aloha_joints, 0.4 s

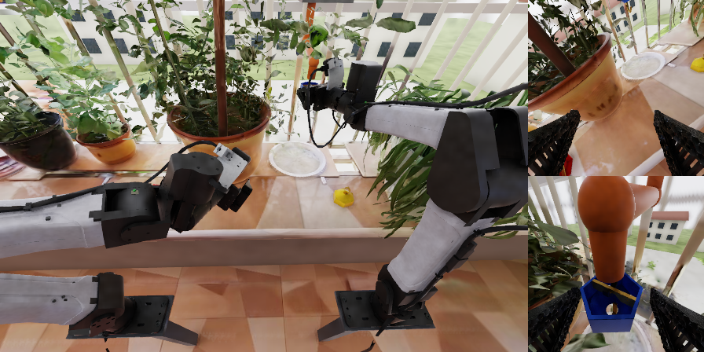R joints 7 101 79 15 -21 -2, 540 -182 318, 88 46 -12, 47 -88 -1, 89. L joints -63 66 44 -6 -42 6, 253 56 232, 88 -29 -36, -43 -80 -41, 93. Camera -89 -15 568, 70 -2 -72, -2 -100 1
[-1.103, 1.154, 0.767, -0.112, -0.726, 0.109, 0.99, 0.123, 1.768, 1.379, 0.263, -0.370, -0.037, 0.94]

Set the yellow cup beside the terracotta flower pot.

[-0.838, 0.988, 0.723, -0.488, -0.545, 0.686, 1.00, 0.097, 1.512, 1.212, -0.136, -0.271, -0.173, 1.00]
